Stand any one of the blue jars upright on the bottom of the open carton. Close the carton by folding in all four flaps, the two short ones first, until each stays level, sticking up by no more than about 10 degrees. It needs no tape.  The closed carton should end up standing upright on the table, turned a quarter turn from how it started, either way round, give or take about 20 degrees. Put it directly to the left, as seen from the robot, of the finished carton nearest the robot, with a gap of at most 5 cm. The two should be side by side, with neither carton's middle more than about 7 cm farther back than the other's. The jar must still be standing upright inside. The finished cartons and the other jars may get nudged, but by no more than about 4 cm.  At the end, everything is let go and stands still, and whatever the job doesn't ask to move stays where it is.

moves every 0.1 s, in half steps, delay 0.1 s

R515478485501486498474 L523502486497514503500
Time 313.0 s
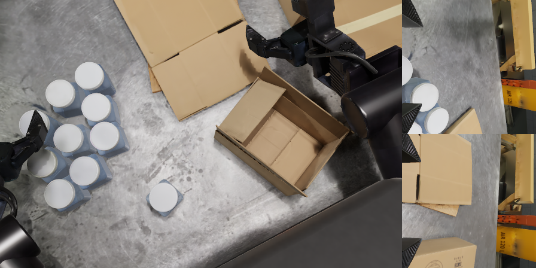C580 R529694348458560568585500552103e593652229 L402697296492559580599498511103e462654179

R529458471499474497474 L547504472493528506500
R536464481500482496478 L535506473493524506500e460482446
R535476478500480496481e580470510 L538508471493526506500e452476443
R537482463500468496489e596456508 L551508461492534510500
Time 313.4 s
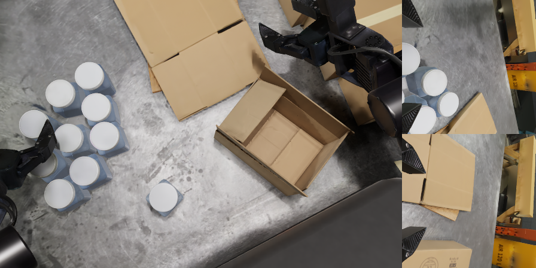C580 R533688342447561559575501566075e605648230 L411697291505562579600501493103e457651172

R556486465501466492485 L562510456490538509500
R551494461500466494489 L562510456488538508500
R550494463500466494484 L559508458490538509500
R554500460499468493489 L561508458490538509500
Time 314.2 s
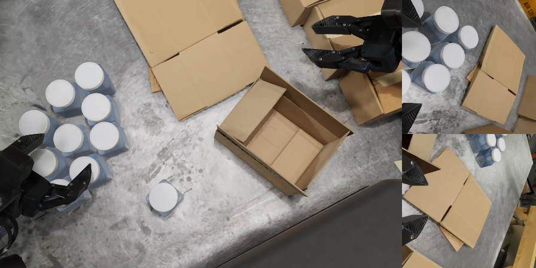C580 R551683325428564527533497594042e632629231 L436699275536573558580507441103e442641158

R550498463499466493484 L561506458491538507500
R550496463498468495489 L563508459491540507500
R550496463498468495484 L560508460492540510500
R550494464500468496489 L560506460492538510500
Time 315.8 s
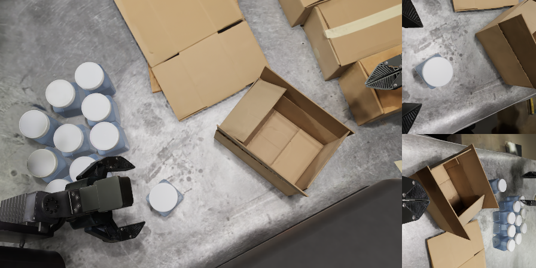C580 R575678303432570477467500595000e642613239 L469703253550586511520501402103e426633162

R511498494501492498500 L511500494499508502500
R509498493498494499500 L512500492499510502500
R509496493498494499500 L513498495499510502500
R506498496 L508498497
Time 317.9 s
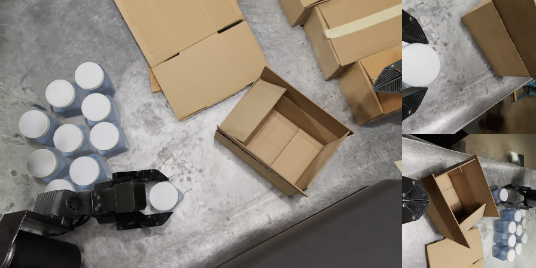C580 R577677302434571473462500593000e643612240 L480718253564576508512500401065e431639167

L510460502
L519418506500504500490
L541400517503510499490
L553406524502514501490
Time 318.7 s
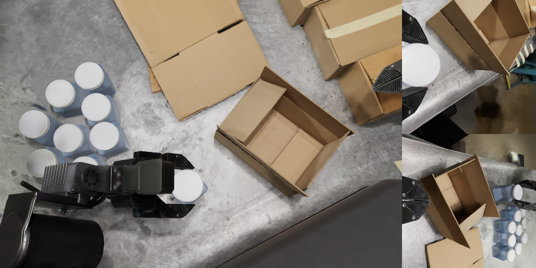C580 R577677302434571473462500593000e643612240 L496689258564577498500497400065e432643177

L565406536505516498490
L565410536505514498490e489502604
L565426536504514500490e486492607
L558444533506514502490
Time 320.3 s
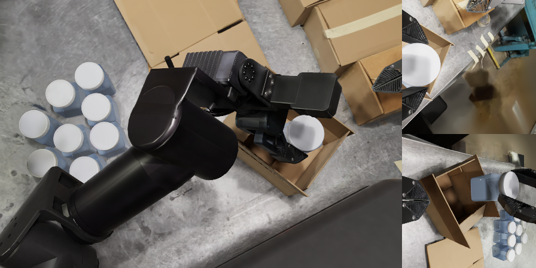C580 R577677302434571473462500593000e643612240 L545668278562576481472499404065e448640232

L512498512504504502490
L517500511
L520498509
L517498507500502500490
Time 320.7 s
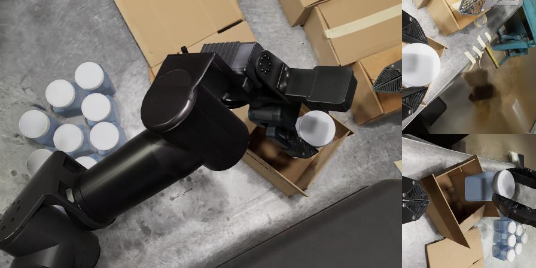C580 R577677302434571473462500593000e643612240 L548668280561577481470500404065e449637237

L515498506e501484522
L515498506500504500490e499482523
L510498508
L512498507
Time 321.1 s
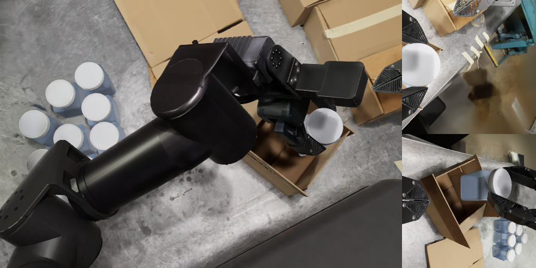C580 R577677302434571473462500593000e643612240 L551668281561577480469500405065e450635239

L507498503
hold
hold
hold
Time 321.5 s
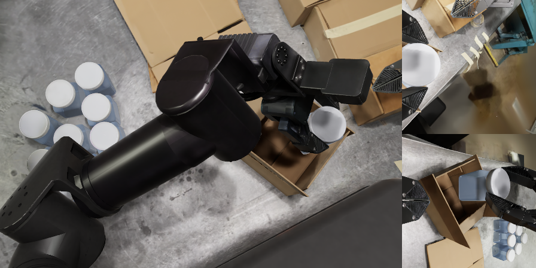C580 R577678301435571473462500593000e643613238 L552669281561577480468500405065e451636239

R493510482501500498500 L501524503
R485520463502500496500 L501552503
R480524450502500496500 L496570498
R480522448502500496500 L496570498
R480520448502500496500 L497570497
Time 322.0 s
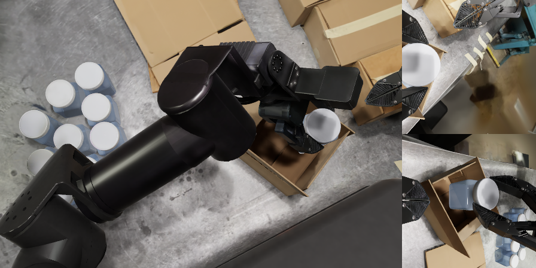C580 R574682294437573474462500593000e643613234 L552679282561577480468501405065e451637237

R481520451502500496500 L498568495e495506491
R480520450500500496500 L498570495e496504494
R480520448500500494500 L494568500
R479520446 L496568498
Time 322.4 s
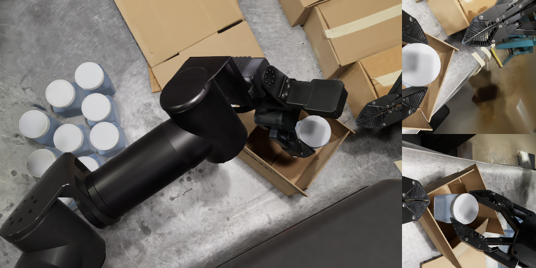C580 R571686285440576476462500593000e643612226 L552693282561577480468501405065e452639235

R479520446502500496500 L500570496
R479522448 L500568496
R477520447500500496500 L500566496
R479522448 L500566496
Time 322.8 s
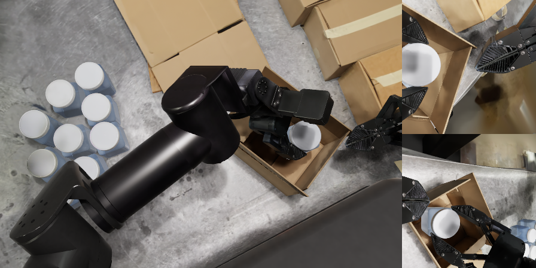C580 R567691275443579477462500593000e642611219 L552706282561577480469501405064e454641234

R477520447502500496500 L502564494
R480524448 L502546494
R478524449499500497500 L502530496
R480526450500500496500 L503520499
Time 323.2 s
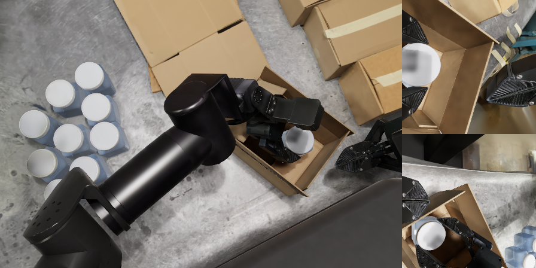C580 R564696266446581478462500593000e641610214 L552716282561577480469500405064e457642233

R477524451502500496500 L502518496e501494509
R485514468 L502510496500500500514e499494508
R493502486 L497504501502502501512
R496500498 L497500501500500500510
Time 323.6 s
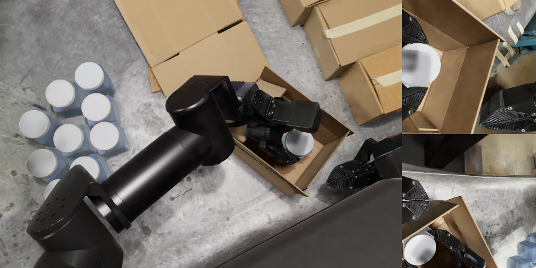C580 R561699260447582478462500592000e640609211 L552718282561576480468500405072e457641234

hold
hold
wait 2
L491472505
L485442509
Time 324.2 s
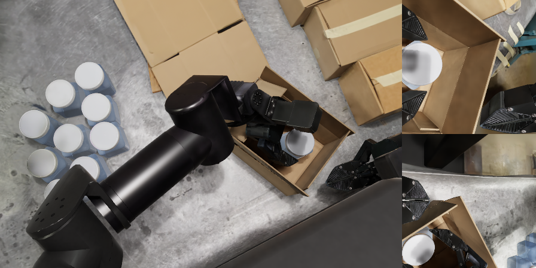C580 R561699260447582478462500592000e640609211 L551716281561576479468499405075e456641234

L483430515
L480432517504496502488
L475436522503494503488
L475440522502496501491
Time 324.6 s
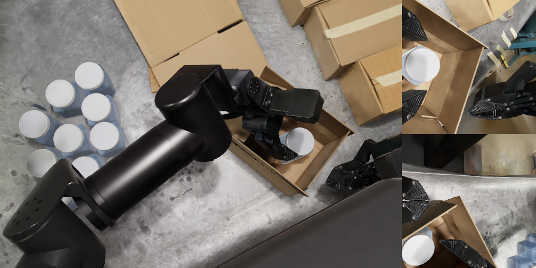C580 R561699260447582478462500593000e640609211 L547703284560577481471499404067e450639235

L484460517
L486470514502498501487
L486470512501496503487
L488470514501496503490
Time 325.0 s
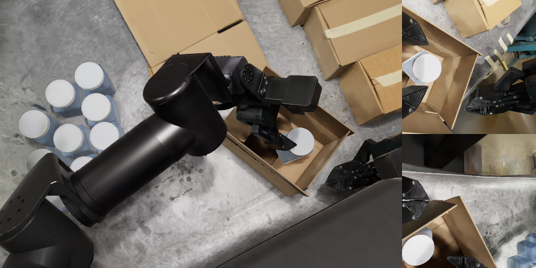C580 R561699260447582478462500593000e640609211 L544696287560578483473499404055e447636236

L489476511
L492480510e485484511
L492484510e485484509
L490488509502498501500
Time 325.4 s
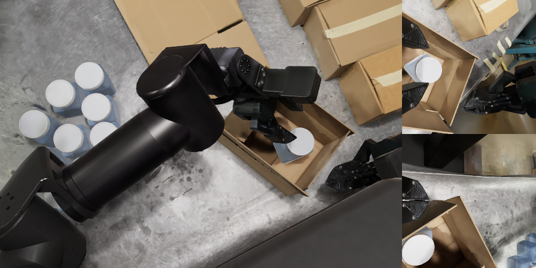C580 R561699260447582478462500593000e640609211 L542691289560578483474500404052e445634238

L491488505
L493486506
L495488507501498503500
L498492506
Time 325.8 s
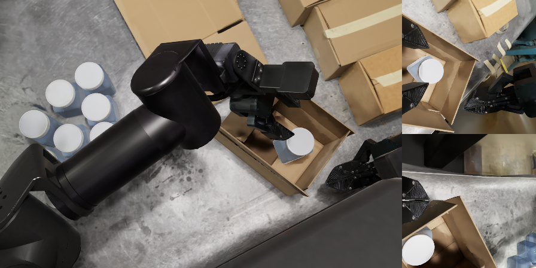C580 R561699260447582478462500593000e640609211 L541689289560579484475499403052e444633238

L499496502
hold
hold
hold
L482512516500496500474
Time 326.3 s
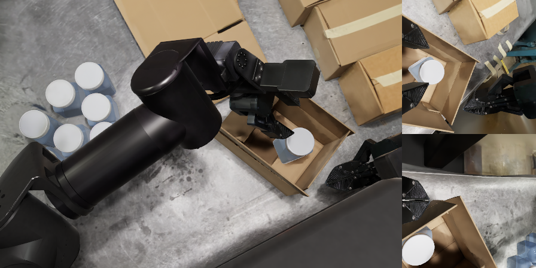C580 R561699260447582478462500593000e640610211 L541689290560579484475500403052e443633238

L463526530501492503474
R487502510 L451534538500488504464
R474506521 L454532537500490504476
R458506532 L457532536500490504477
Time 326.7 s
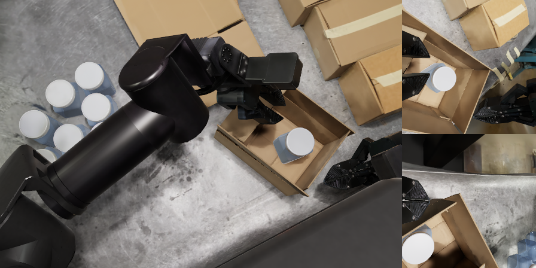C580 R557700263447582479463500593000e639613214 L532695297558580489482500402009e442633237

R453508539 L457534534502490505486
R453518539 L474540520500492504495
R457528536 L491544507499494502500
R464536528 L513546490
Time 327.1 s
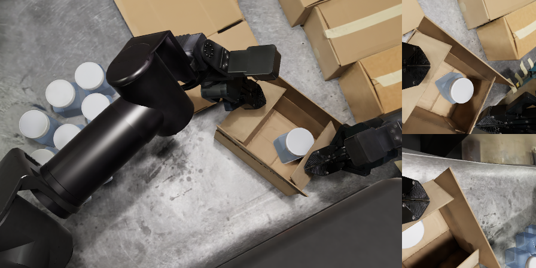C580 R549703269447582478462500593000e637620221 L528701301557582492487500401000e442634237

R472540525 L521548481
R483534515 L519538480
R490524509 L512528486
R497510503 L507514494
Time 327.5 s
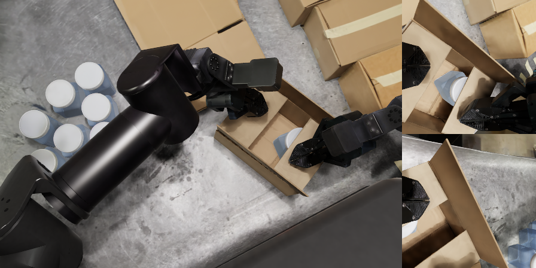C580 R544709272447582478462499592000e634625226 L530709298557582492487500401000e444636236

R503502503 L504504495
R506460502 L503458499
R506416500 L503414499
R502394501 L502390505
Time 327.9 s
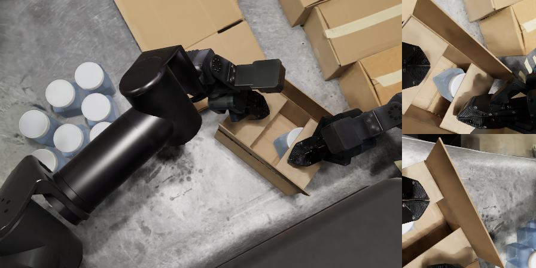C580 R544701273447582478462500593000e635624226 L531701297557582491487498401000e443635236

R503396499 L500390506
R503438499 L500434506
R502482501 L500476506
R505502498
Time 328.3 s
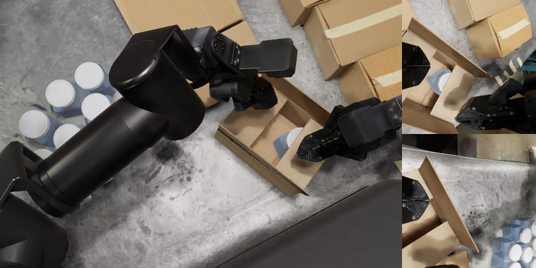C580 R544688273447582479462499593000e638620225 L531688298557582492487500401000e440631238

R503500497
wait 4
R519496521 L483492480
R536490539 L464484457
R532496537 L471488466
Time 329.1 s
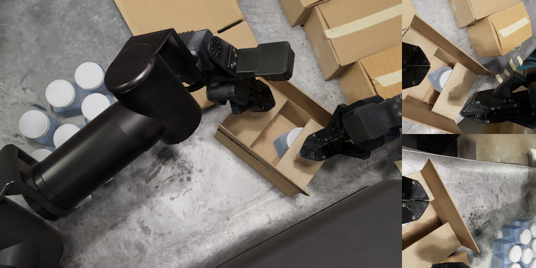C580 R549687276447582478462500592000e638620226 L527686293557582492487500401000e435631234

R531500539 L469498465
R541500547 L462500456
R550502562 L453504448
R550502562 L453502448
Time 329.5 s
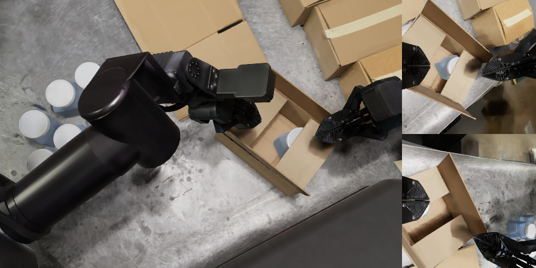C580 R555687284447582478462500592000e639619229 L520685286557582492486500401000e428631227

R549502559 L456510449
R548504557 L460516455
R539522547 L472536464
R530540537 L480552476
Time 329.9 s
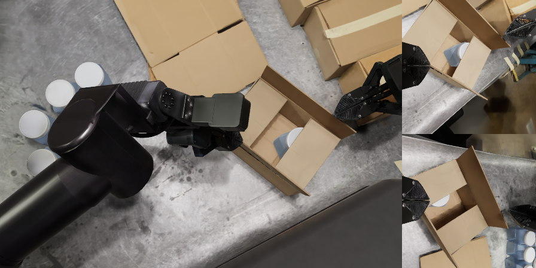C580 R565688294447582478462500592000e640619234 L513688277557582493486500401000e422631219

R517554520 L492558488
R510558513 L501552498
R490540487 L521528522
R473520467 L537508541
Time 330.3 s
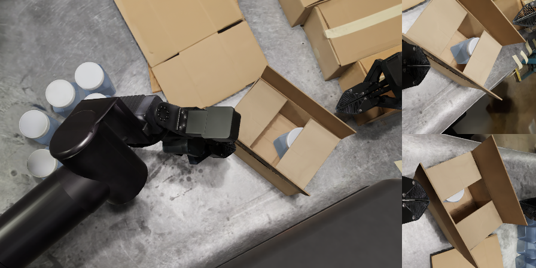C580 R566698295447582479462500593000e638621236 L514698278557582492487499401000e424633219

R458512450 L545504553
R455514442 L544510555e553516544
R458526445 L540526549e554518538
R462538451 L540534545
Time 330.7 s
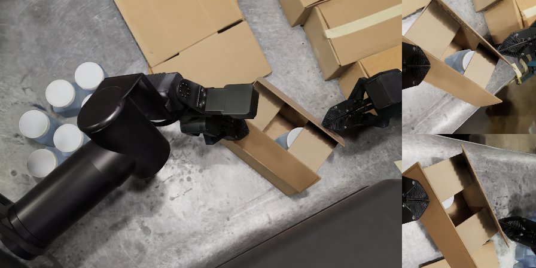C580 R559702287447582479462499593000e638622232 L521700288557582492487500401000e431635225

R476528468 L522526525
R483526480 L515526515
R486532488 L511534515
R489524489 L508526508
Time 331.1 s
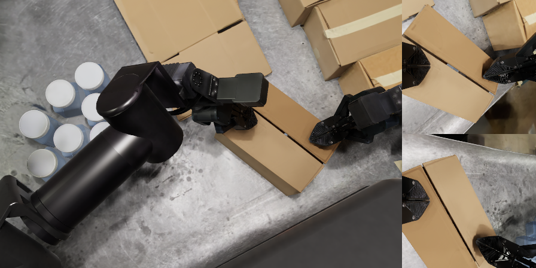C580 R555708282447582478462500592000e636624231 L524707292557582492487500401000e437637229

R495514496 L506514502
R497514497 L506512502
R500482496 L502482501
R502452496 L498452499
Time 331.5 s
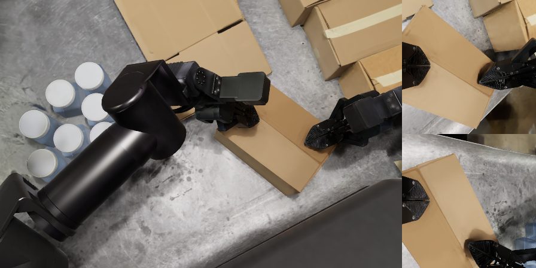C580 R554708281447582478462500593000e636624231 L525707292557582492487499401000e438637230

R500460500 L501458503
R500488500 L500482506
R501500498
hold
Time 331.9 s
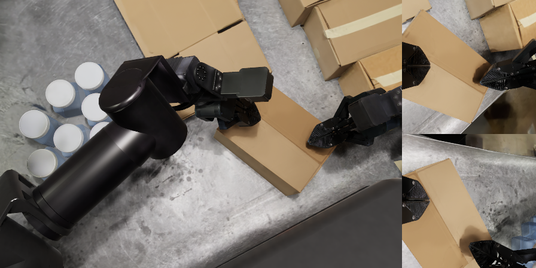C580 R554703281447582478462500593000e637622230 L525702293557582492487500401000e436636229

hold
R515510515 L481508483500494500500
R533520529501498498500 L464516467500488500500
R544526540 L453526452498486499500
R543524542502498496500 L452526449499484497500
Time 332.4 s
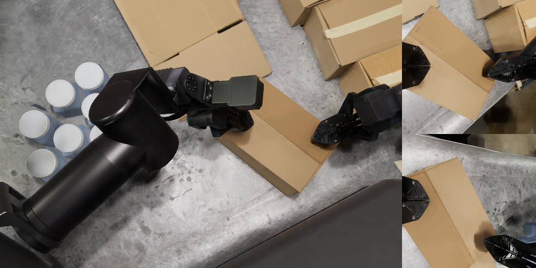C580 R560706286448582478461500592000e637622234 L518704287558581497495501400000e431637221

R543526542 L452528449499484497500
R541526541502498496500 L455530451498486499500
R534536532 L470542463498490499500
R524542525501498498500 L480552474498494499500
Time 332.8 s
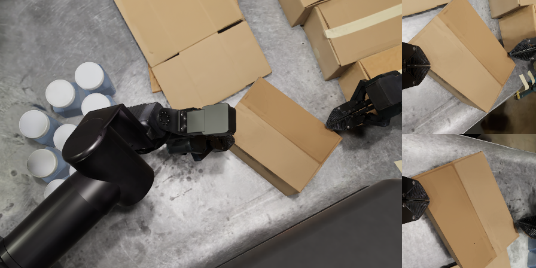C580 R567711292450584478460500591000e637623238 L511709280559581502503501400000e426638211

R511550509 L491560490
R504552502 L498564499
R498540480500504500500 L508548523499496497500
R497528466500506500500 L513532542499494497500
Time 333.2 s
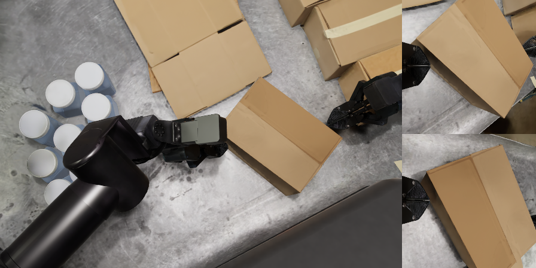C580 R569721293450584479460500592000e635625240 L510721281559581503505500400000e429640210

R500516454497506501500 L516514559502490496500
R504506454497508501500 L518502566502490494500e538514529
R508502456500510500500 L523498564502490494500
R510502456500508500500 L530498563500488494500
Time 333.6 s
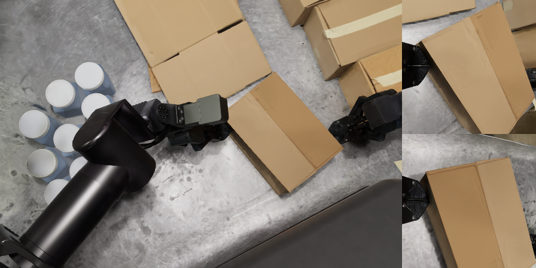C580 R570723284449584482466500594000e636623232 L513723294561579508513500401000e437642217

R510502456500508500500 L540498560500490496500
R508502460500508500500 L544496562502490496500
R506500459497508501500 L553494555502490494500
R505500463497508501500 L556496547502490494500
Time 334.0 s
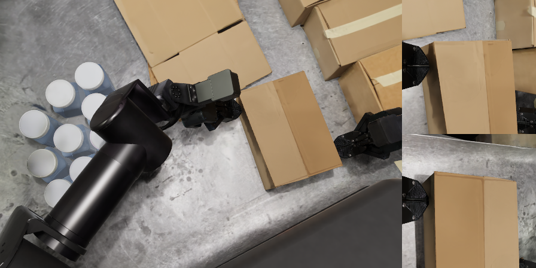C580 R571723276448584484471500596000e638620225 L522723305563577513521500402000e446644224

R498500462499510502500 L560498538502490496500
R495500461498510504500 L562498533500490496500
R485500459497508507500 L561496526500490494500
R476500464499508508500 L557498520500488494500
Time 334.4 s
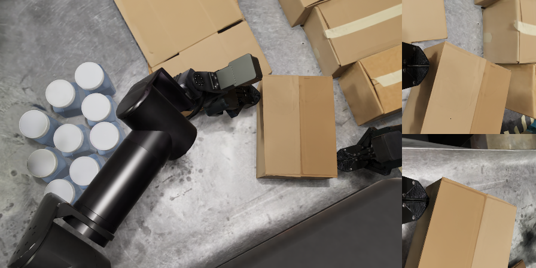C580 R570723269444582487477500597000e637619218 L533722312564575519529500404000e455645227

R463498469499508508500 L551500513500488494500
R456500471497508507500 L546500510500490494500
R450500479497510507500 L537502511500490496500e518498510
R449498483499510508500 L532502511502490496500e512496512
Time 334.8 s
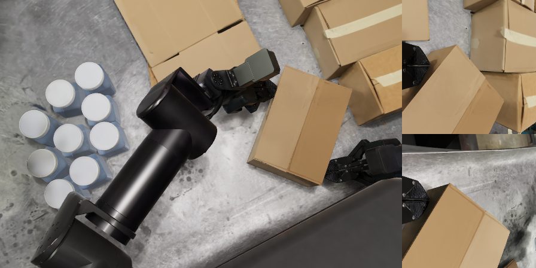C580 R563723265440580489482501598000e636619214 L540722315565572524536499407000e460645228

R456498490500506506500 L523500512503494499500
R466498494500504506500 L518500508501494498500
R472498499500504504500 L517500507501494498500
R475498498500504504500 L514502504499496497500
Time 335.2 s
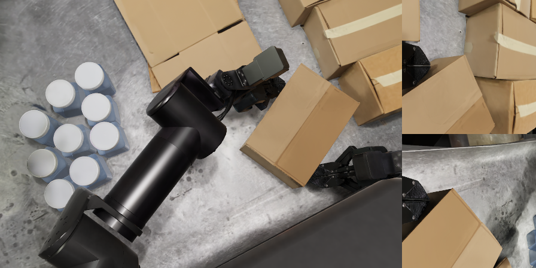C580 R556723263437577491486501599000e634620211 L544722318564571529541501409000e461645230

R488478497 L501482503e484492508
R503458497 L490462504e466490508
R520426498500500500514 L464430509504502502514
R531404498501500498510 L450410505502500501510
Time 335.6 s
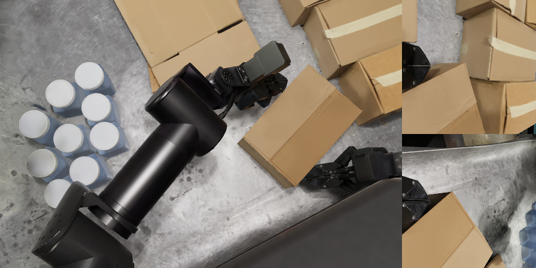C580 R557711263436576492487500599005e636615208 L540712317564571528541499409005e455643229

R536396508501500498540 L439402500503498499540
R537396515501500498540 L437402491503500499540
R538398523503500499540 L433408483502500501540
R537398524501500498540 L433406483504500502540
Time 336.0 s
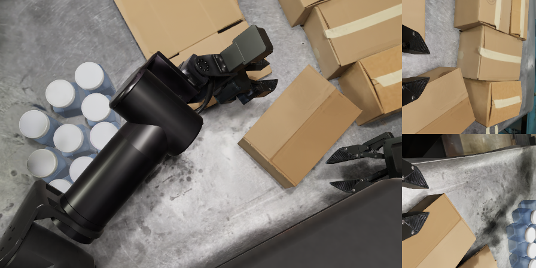C580 R562692265436576491487500599047e639605204 L529695315565571528541499409047e444641227

R524442516501502498540 L460444492504500502540
R510484508503502499540 L484482502502500501540
R503500499500500500531 L498502499500500500530
R502500501500500500518 L500502500500500500517
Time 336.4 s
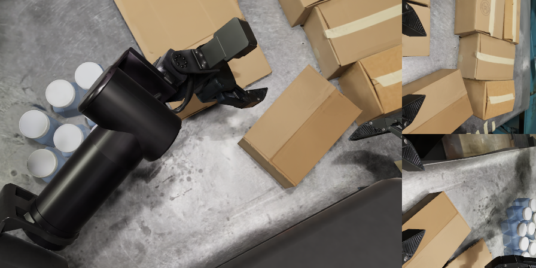C580 R565685267436577492487500599095e640600201 L524688314564571529541500409095e438639226

R500502500500500500508 L500502500500500500507
hold
hold
hold
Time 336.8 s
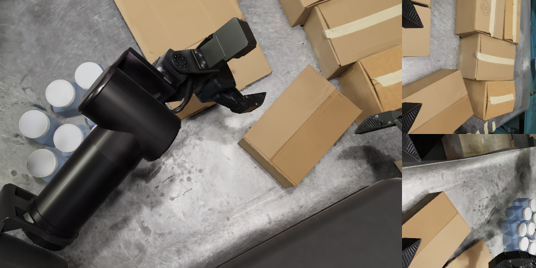C580 R566685267436577492487500599104e640600201 L524688314564571529541500409103e438639226

hold
hold
hold
hold
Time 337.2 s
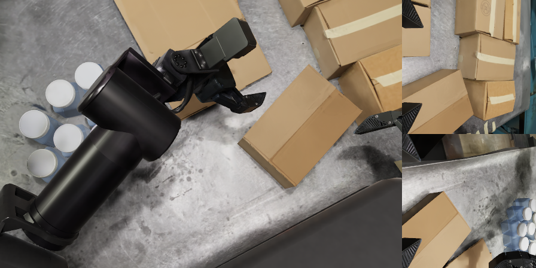C580 R566685267436577492487500599104e640600201 L524688314564571529541500409103e438639226

hold
hold
hold
hold
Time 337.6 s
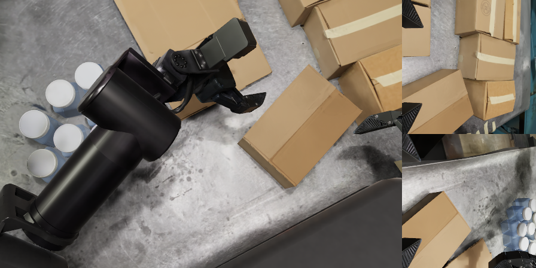C580 R565685267436577492487500599104e640600201 L524688314564571529541500409103e438639226

hold
hold
hold
hold
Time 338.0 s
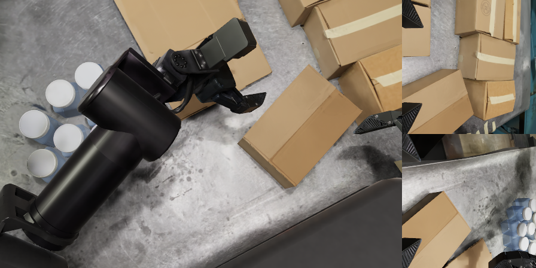C580 R565685267436577492487500599104e640600201 L524688314564571529541500409103e438639226

done
